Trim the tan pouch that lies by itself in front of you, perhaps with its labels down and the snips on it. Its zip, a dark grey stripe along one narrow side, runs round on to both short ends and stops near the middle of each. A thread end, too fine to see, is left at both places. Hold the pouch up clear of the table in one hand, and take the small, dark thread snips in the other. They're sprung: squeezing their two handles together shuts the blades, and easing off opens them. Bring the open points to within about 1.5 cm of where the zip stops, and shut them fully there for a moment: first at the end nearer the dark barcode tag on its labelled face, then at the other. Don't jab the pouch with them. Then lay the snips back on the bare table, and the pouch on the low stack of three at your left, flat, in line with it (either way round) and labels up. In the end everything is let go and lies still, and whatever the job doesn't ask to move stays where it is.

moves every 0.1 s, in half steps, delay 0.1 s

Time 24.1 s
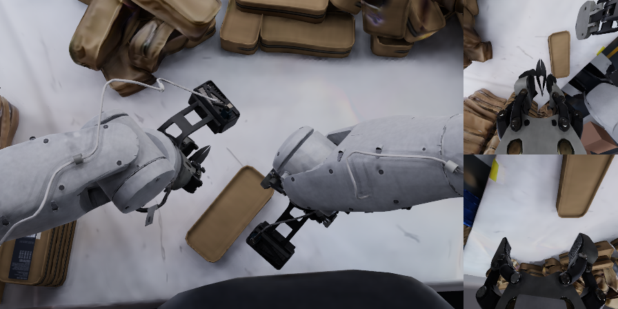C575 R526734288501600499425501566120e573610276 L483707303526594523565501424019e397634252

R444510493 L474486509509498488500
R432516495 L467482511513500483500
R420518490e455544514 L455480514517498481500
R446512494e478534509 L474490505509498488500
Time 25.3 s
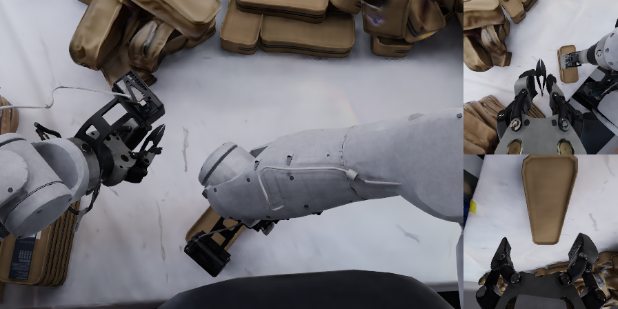C575 R504745286501600499424501565120e556624280 L469699308546579542566501425019e381634231

R480506495 L490498502502500498500
R482506495 L494498502502500496500
R482506497e500518502 L494500502502500496500
R482506497e500518502 L494500502502500496500
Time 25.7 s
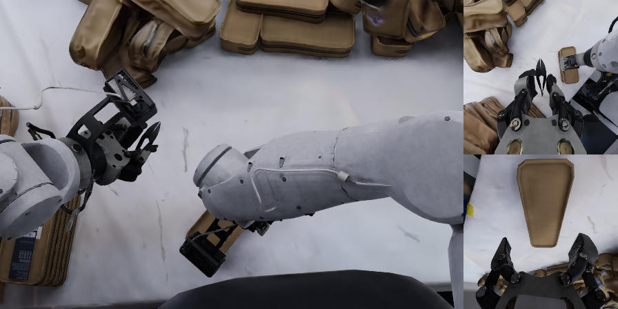C575 R502747286501600499424501565120e554626280 L468698309548577543566501425019e380633229

R484504495 L494500502
R490500498 L496500500
R490498498
R490496498
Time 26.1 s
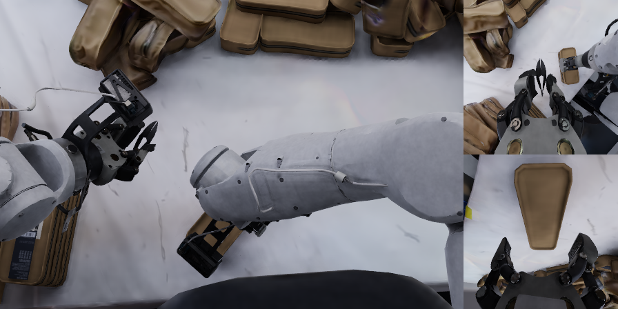C575 R502748286501600499424501565120e554627280 L467698309548576543566501425019e379633228

R490496498
R494498498
hold
hold
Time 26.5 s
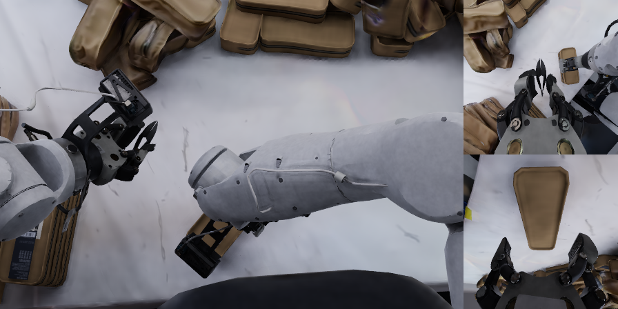C575 R501747286500600499424501565120e554628280 L467698309548576543566501425019e379633228

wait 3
R498510498
R496520498
R496528498498498500500
R500532500
R506530500
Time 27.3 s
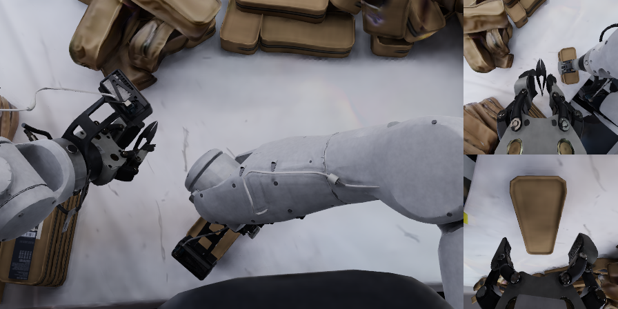C575 R498751285499600498423500564120e553631280 L467698309548576543566501425019e379633228

R508526500
R506522500
R508514502
R508514502
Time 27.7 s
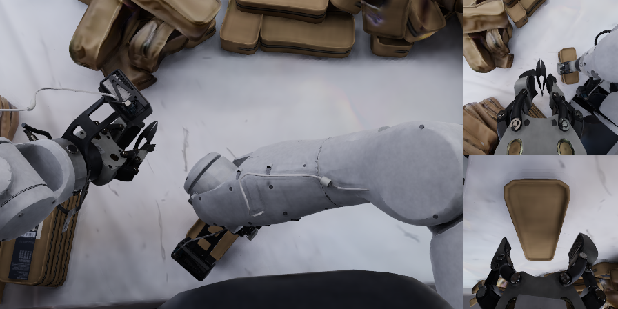C575 R498755285499600498423501564120e552634280 L467698309548576543566501425019e379633228

R510516502
R510520500
R510518502
R510512502
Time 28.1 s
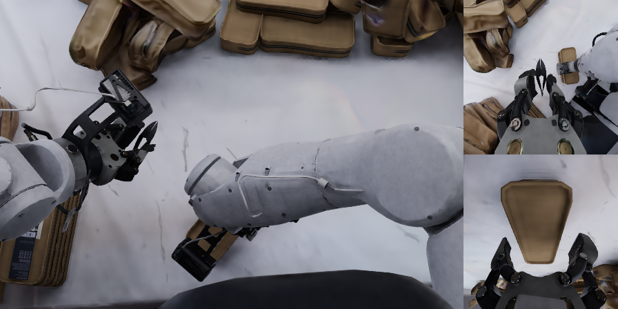C575 R498757285499600498423500564120e551636280 L467698309548576543566501425019e379633228

R510506502e508508502
R508504502e508508502
R504502502
hold
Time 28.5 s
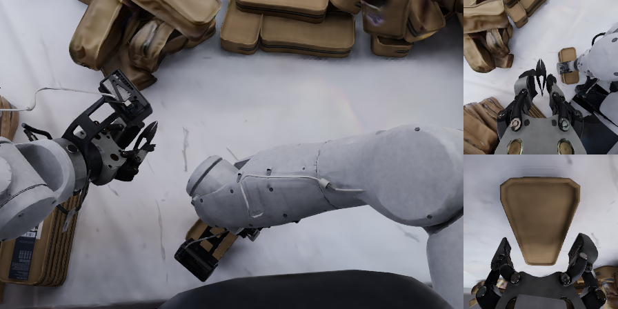C575 R499758285500600498423501564120e552637280 L467698309548576543566501425019e379633228

hold
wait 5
R500500500500500500460
R500500500500500500460
R500500500500500500460
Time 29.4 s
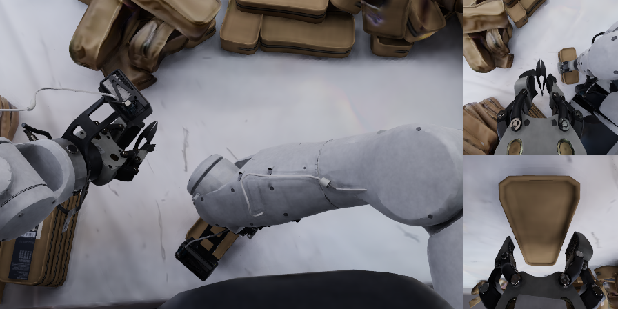C575 R499758285500600498423501564088e552637280 L467698309548576543566501425019e379633228

R498500500500500500460
R500500500500500500460
R500500500500500500460
R500500500500500500460
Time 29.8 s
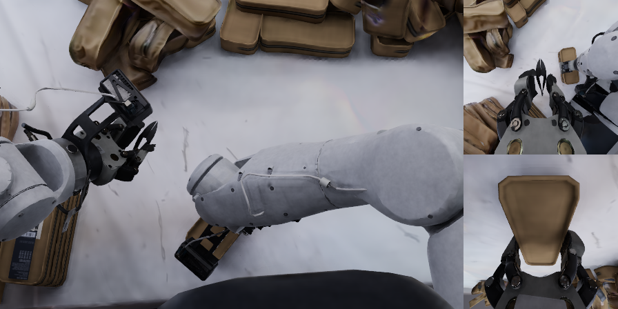C575 R499758285500600498423501564085e552637280 L467698309548576543566501425019e379633228

R500484502
R500468502502502502490
R504444510506502506490
R509432516508502510490
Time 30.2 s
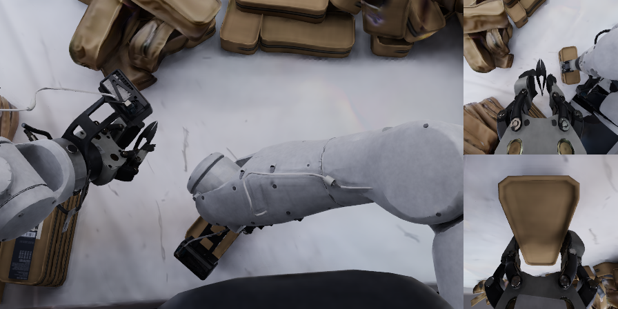C575 R500753285498600500424499565085e555633280 L467698309548576543566501425019e379633227

R509434518508504510490
R513436521511504513490e560462501 L504500500502500498500
R515434525513504517490e572464497 L510500498
R517432527513506517490 L514500497504500496500
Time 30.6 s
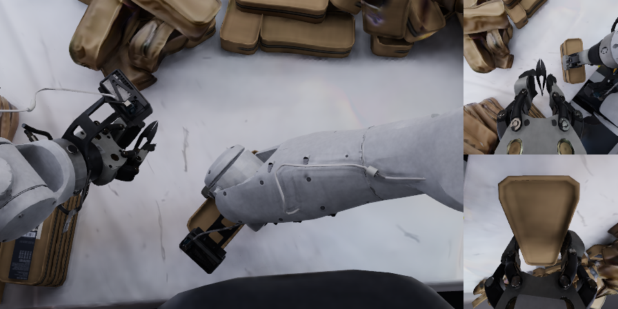C575 R502740290488599508427486567085e565624280 L467698309549575544567500426019e379634227

R509454516508504510490 L512500499
R509454516510502510490 L518500495504502494500
R513442521513504515490 L528496495508502492500
R517430527513506519490 L534498492508502490500
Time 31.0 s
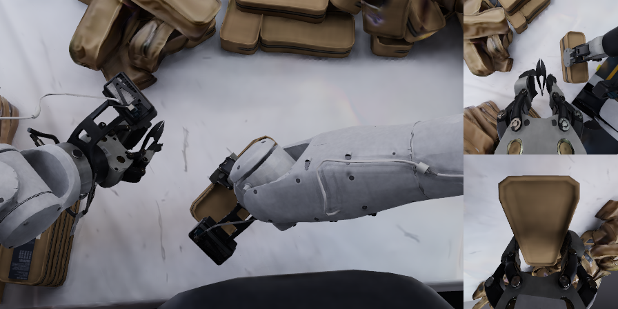C575 R504729295480597516431474567085e576619279 L471697309552571548567501425019e379635227

R509454516509502512490e551488488 L524500493504502494500
R511458521510502510490e553496486 L524502493504502492500
R517450525511504515490 L534498494509500488500
R522438535515508519490 L540500490509502488500
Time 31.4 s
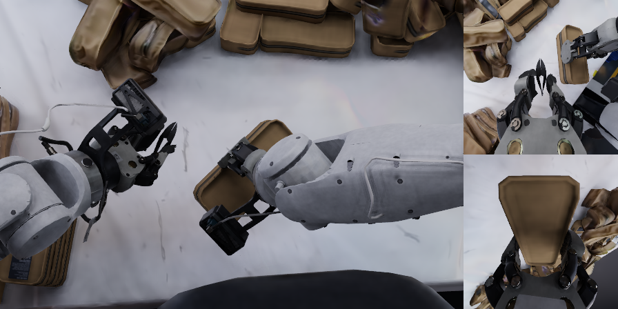C575 R507720300471592525436462567085e587615275 L477696308557565551567500426019e380636228

R513460521507504512490 L526500491504504494500
R517468523508502510490 L524500493506502494500
R524460537511504515490 L534496494508500490500
R536456548513508517490 L543498488509502488500
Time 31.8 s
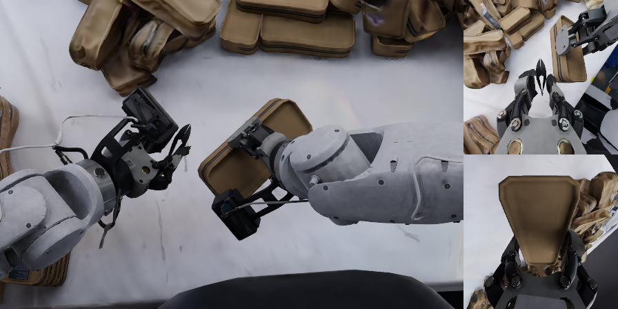C575 R510710307462586534443449565085e597613271 L483695307561558554566500425019e380638229

R527478527508504508490 L526500493506502492500
R527480525508504508490 L524502495504502492500
R532470535511504515490e551516470 L530498499508502490500
R540462548511508517490e558520465 L536500498508502490500
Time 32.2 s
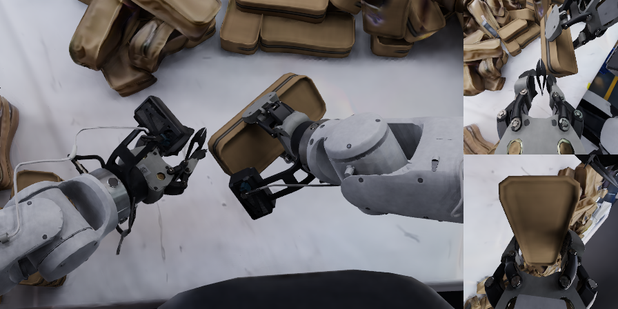C575 R515703315455579542450439561085e606614265 L489694306565551557565500424019e382641231

R525478527506506510490 L524502497504502494500
R517476525508504508490 L520502503504502494505e508522504
R517470529510502510490 L520502511506500492505e508524506
R519472529508502510490 L520502509506502492500
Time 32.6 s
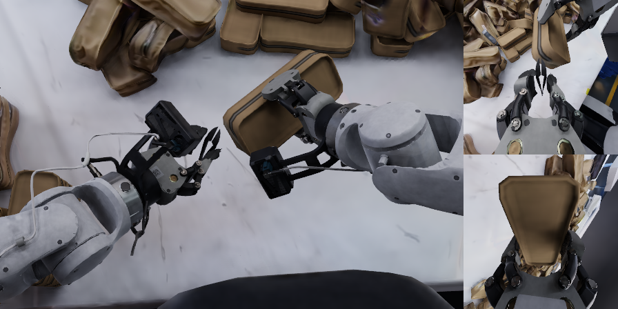C575 R519698321451572548457432559084e613616261 L493694307568545558565500424024e383644233

R519480525506504508490 L516502509506502494500
R517486519506504506490 L514504507
R513494513 L510504502502500496500
R512498509502502502490 L508500504
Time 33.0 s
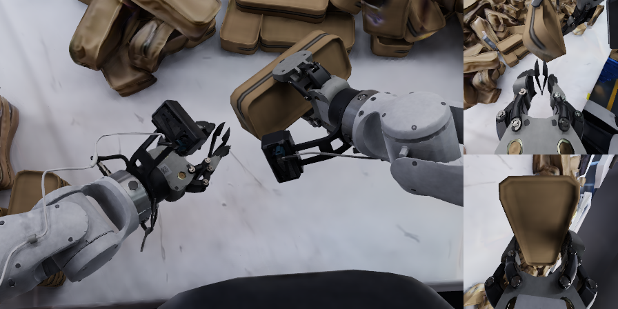C575 R521694326448568552462427557084e617617258 L496694308570540559565500424024e385646234

R512498509502502504490 L506502504
R512498507 L508500504502502498500
R512500507500500502490 L506500504
R510498508502500502490 L506502502502500498500
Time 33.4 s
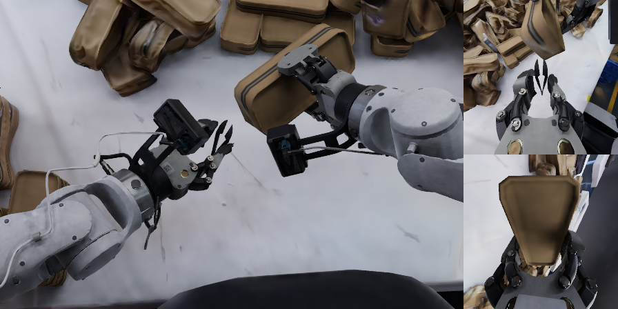C575 R523692328446565553464425555084e618617257 L496695309570539559565500424024e385647235

R512498509 L508500502
R508502504500502500490 L506500502502500498500
R506504500
R504506498
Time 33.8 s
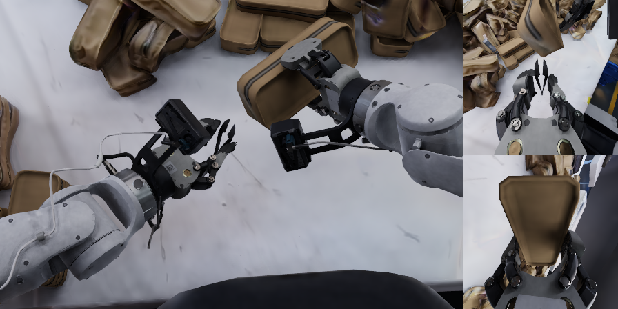C575 R523691329446564555465424555084e618618256 L497695309570538560565500424024e386648235

R504508496
R504508496e504508498
R504508496
hold
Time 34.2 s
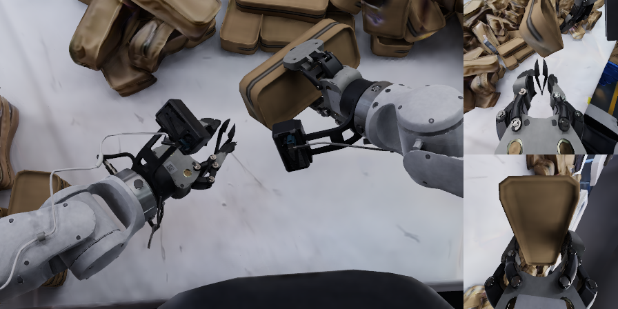C575 R524692329447565554465425556084e619618256 L497695309570538560565500424024e386648235

R496494500
R498494500
hold
hold
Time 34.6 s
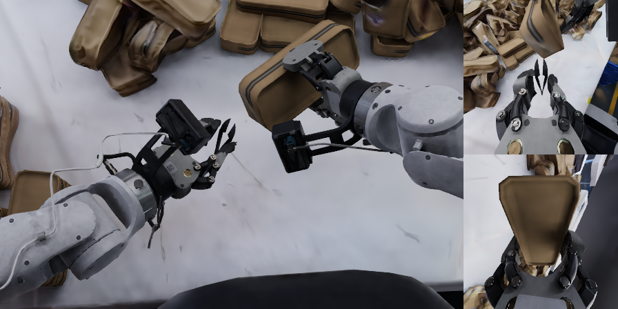C575 R524692329446565554465425555084e619618256 L497695309571538560565500424024e386648236

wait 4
L508498506
L516498511
L518496511
L514494509
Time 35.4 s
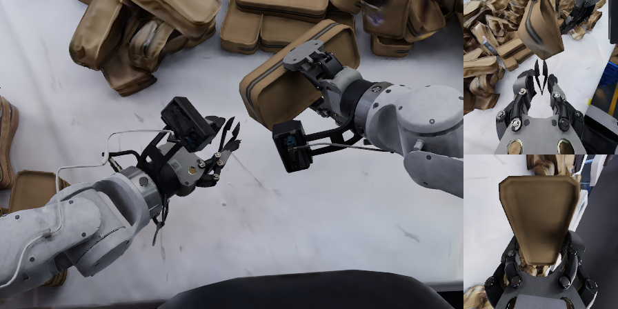C575 R524692329446565554465425555084e619618256 L500695311571538560565500424024e387649237

L510494508
L510496508
L510498508
L510500508
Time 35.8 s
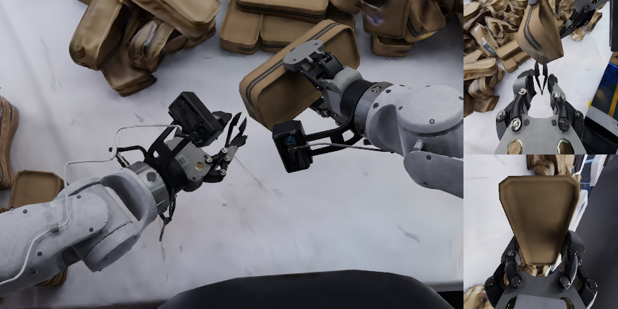C575 R524692329446565554465425555084e619618256 L502694312571538560565500424024e389649239

L506498508
L502498506500500500492
L500498502500500500492
L500498500500500500494
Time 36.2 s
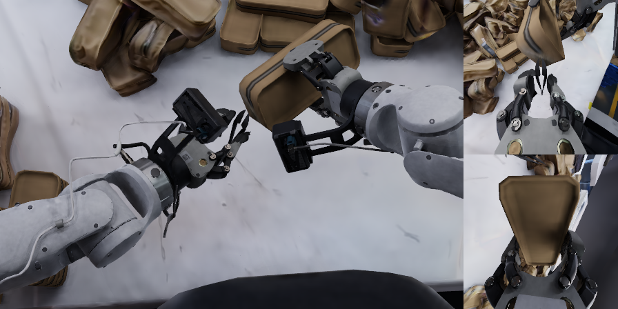C575 R524692329446565554465425555084e619618256 L503694313570538560565500424018e390650240

hold
hold
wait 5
L496500496500500500505
L490500494500500500505
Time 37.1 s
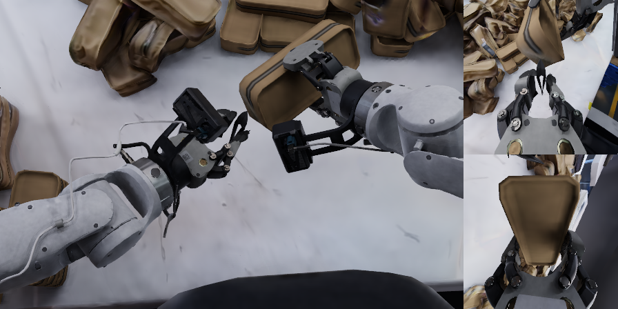C575 R524692329446565554465425555084e619619256 L502694313571538560565500424019e389649240

R500500500477528525490 L483498487
R500500500454558550490 L479498481
R500500502471538533490 L489500487
R498502500469536533490 L492502490
